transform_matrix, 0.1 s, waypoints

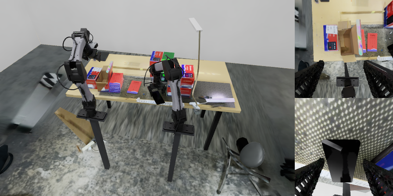R 309 -112 13, -5 -3 -100, 47 -88 0, 93. L 269 357 299, 44 -1 -90, 0 -100 1, 94. Camera -817 -261 976, 73 15 -66, 20 -98 0
right matrix: 0.879 0.474 -0.049 0.309 0.474 -0.880 -0.028 -0.112 -0.057 0.001 -0.998 0.013; gripper: 0.093
left matrix: 0.896 0.003 0.443 0.269 0.007 -1.000 -0.008 0.357 0.443 0.010 -0.896 0.299; gripper: 0.094

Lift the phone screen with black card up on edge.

right matrix: 0.876 0.481 -0.031 0.312 0.481 -0.877 -0.014 -0.108 -0.034 -0.003 -0.999 -0.015; gripper: 0.082
